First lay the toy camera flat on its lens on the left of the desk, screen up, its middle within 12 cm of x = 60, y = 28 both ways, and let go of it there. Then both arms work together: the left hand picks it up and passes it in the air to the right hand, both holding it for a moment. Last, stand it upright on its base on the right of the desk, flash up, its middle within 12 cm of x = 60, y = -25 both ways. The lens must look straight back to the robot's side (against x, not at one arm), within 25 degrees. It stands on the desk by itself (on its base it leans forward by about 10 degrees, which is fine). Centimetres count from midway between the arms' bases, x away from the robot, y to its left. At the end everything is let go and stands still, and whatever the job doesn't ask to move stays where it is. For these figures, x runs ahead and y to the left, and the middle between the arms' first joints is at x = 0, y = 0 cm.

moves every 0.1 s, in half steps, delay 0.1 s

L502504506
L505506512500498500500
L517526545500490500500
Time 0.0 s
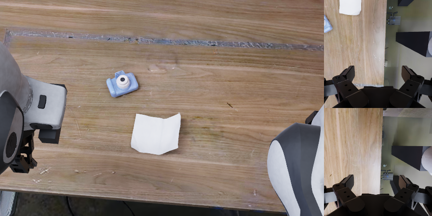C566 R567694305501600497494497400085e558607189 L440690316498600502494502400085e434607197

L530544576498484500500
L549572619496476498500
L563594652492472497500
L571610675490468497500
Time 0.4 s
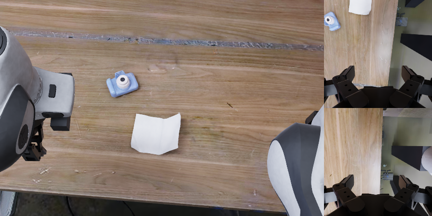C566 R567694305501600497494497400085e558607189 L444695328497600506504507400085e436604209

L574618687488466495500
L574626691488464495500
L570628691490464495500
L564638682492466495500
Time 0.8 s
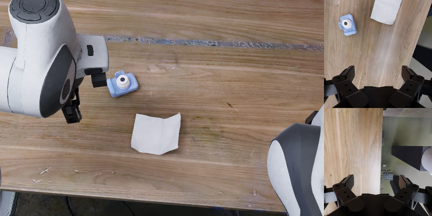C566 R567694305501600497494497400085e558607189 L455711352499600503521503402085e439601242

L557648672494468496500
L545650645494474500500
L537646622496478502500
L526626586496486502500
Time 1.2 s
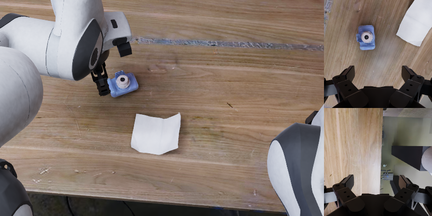C566 R567694305501600497494497400085e558607189 L463732373501600500535500406085e441609270

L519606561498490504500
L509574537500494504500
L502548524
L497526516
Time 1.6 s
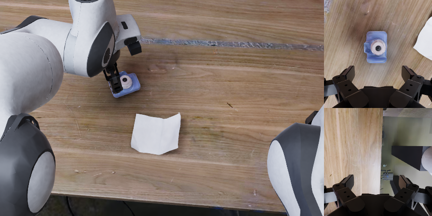C566 R567694305501600497494497400085e558607189 L466745379502600499539498408085e442617283

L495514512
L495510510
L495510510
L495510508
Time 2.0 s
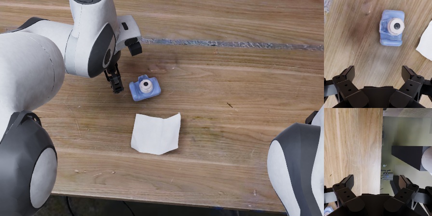C566 R567694305501600497494497400085e558607189 L466746380502600499539498408085e442618284

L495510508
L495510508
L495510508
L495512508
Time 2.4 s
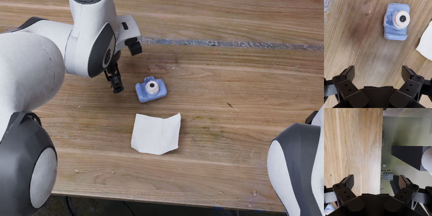C566 R567694305501600497494497400085e558607189 L466746380502600499539499408085e442618284

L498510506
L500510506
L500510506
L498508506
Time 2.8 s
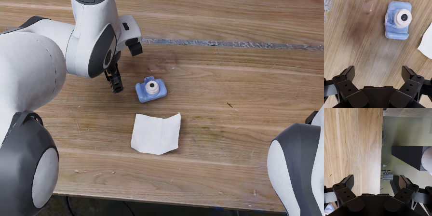C566 R567694305501600497494497400085e558607189 L465746380500600500539500408085e443618284

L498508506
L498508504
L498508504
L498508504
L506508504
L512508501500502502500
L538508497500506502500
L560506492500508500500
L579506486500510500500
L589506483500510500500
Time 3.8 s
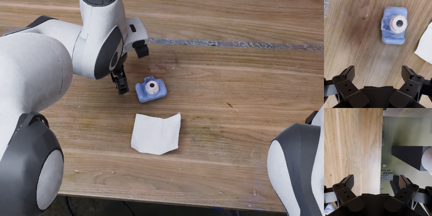C566 R567694305501600497494497400085e558607189 L472746379500600500536500407085e445618284

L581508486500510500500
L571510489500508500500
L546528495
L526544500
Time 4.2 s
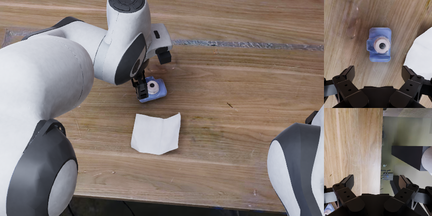C566 R567694305501600497494497400085e558607189 L484747376499600500532500405085e448619285

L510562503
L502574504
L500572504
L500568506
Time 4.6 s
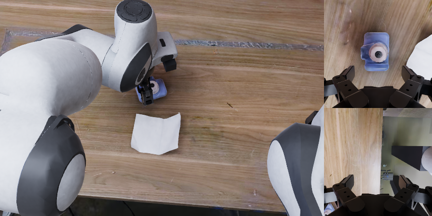C566 R567694305501600497494497400085e558607189 L485756376500600500531500405085e450623288

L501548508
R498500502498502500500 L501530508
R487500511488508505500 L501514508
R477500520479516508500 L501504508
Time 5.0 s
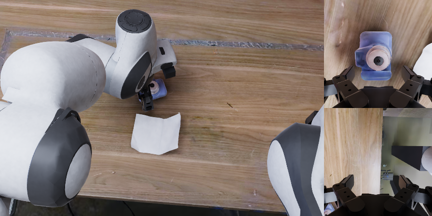C566 R567693305501600497494497400085e558606191 L485763376500600499532499405085e451626291

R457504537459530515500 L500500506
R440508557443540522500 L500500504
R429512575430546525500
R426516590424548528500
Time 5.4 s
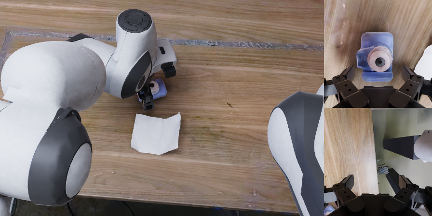C566 R561692308491597479478478405085e559603206 L485762376500600500532500405085e451626292

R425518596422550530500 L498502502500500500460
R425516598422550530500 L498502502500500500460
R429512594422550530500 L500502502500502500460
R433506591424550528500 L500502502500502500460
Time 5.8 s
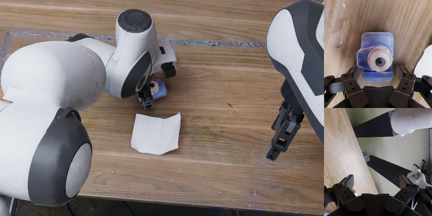C566 R548694319468581451463442428085e562601238 L485762376500600500532500405051e451626292

R436502589424550528500 L500502502500500500460
R436500587426550528500 L500502502500500500460
R436500587426550528500 L500494502500500500460
R438500587426548528500 L500488502500500500460
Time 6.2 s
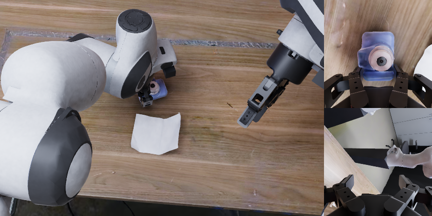C566 R537694330443554438458416466085e565609263 L485762376500600500531500405050e451626292

R438500585428548527500 L500462502
R438502585428548527500 L498436500
R440502583428548529500 L496402498502506496490
R440500581428546529500 L491374493502512494490
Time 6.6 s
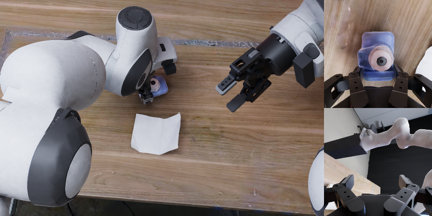C566 R526694341421522443468406508085e569620278 L485758379500600502531502405050e450624290

R442500579428546529500 L483352491505524484490
R440498579428546529500 L477344486508534475490
R439498575428546529500 L468352480510542469490
R437500571428548529500 L462366473512546467490
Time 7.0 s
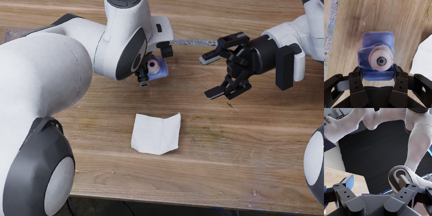C566 R517693354408492462488413547085e571627285 L484738384509599508518506402050e445617282

R435504569428550527500 L464376471513548465490
R435506567428550527500 L470384470515550465490
R438506561430548525500 L474386472516552467490
R442506556434546525500 L476384474518552467490
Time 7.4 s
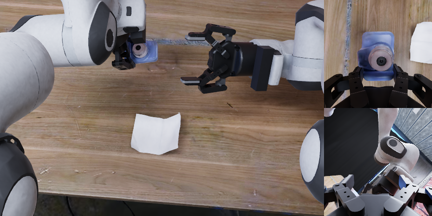C566 R507693366405470493515434574085e570629287 L479720385528595512495514401050e438610273

R453506546443540520500 L480384477517552465490
R462502535451534516500 L483380481517550465490
R475498520465524509500 L487386487517548465490
R487494511474516504500 L491390493518546467490
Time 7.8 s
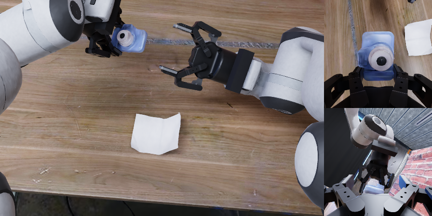C566 R499695373409461517535456583085e569628287 L473705385545588511474525407050e435607268

R496492502482510501500 L498408494516538471490
R500492500488508501500 L504424494512532473490
R498492498490506499500 L511446489508522479490
R492492499492506499500 L515460489507516483490
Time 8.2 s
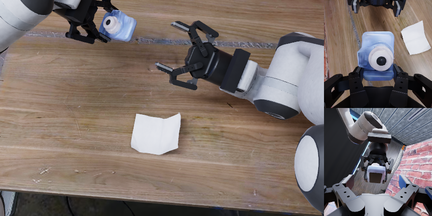C566 R499694374410461521537460584085e568627286 L470695386555583508463533413050e433606266

R474486502492504499500 L519472489505510486490
R458478507494504498500 L519478487503508488490
R439472511494504498500 L517480487501508488490
R427468515494504498500 L517480487501506490490
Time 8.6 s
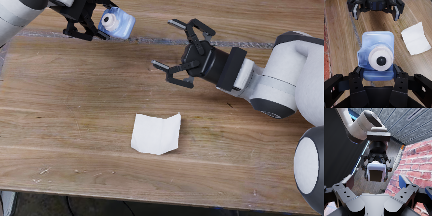C566 R495692375411461522538461584085e566626285 L471694386556582508462535414050e433606266

R419466518494502498500 L515480487501506490490
R419464522494502498500 L515480489501506490490
R430466523 L515480489501506490490
R440470525 L515480489501506490490
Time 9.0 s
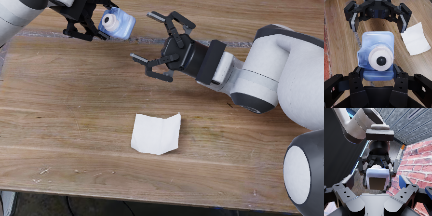C566 R483688377411461523538461584085e563625284 L471694386556582508462535414050e433606266

R455478521 L515480489501506490490
R469484518 L515480489501506490490
R483492513 L511484491501504492490
R491496511494502498500 L505488492502502494490
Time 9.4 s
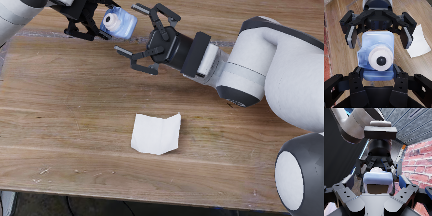C566 R477685379410461522538461584085e561624284 L473692385559580507461536415050e432606266

R495498510494502498500 L502492494
R495498508 L502494494
R495498508 L502496494
R495498508 L502496494
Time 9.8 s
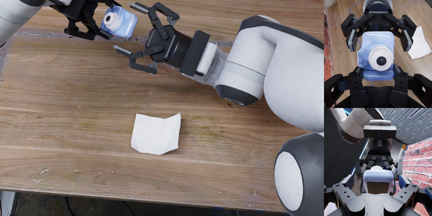C566 R477685379410462522538461584085e560624284 L473692385560580507461537415050e432606266

R495498508 L502496494
R495498508 L500496494
R494498506 L498498494
R494498506 L498498494
R496498502 L498500494
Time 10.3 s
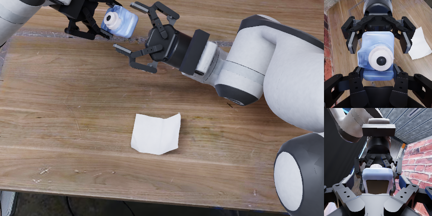C566 R477685380410462523538462585085e560624284 L473691385560579507461537416050e432606266

R498498502 L500502494
L500502494
L500504494
L500504494
L500504494
L500504494
L500504496
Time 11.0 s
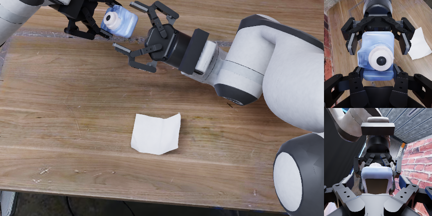C566 R477685380410462524538463585085e560624284 L473691385561579507461537416050e432606265

L500502496
hold
hold
hold
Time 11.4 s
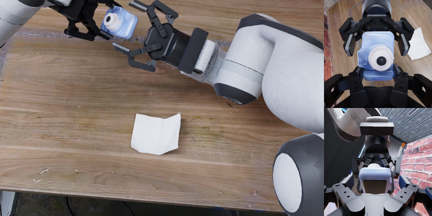C566 R476684380410463524538463585085e560624283 L473691384560579507461537415050e432606265

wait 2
R502502496500502500460
R500502496500502500460
R500502496500500500460
R500502494500500500460
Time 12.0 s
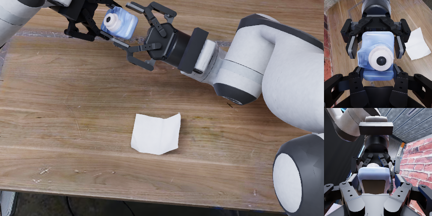C566 R476685380411463524538463585055e560624283 L473691384560579507462537415050e432606265

R500500494502500500460
R502500496502500500460
R502500496502500500460
R502500496502500500460
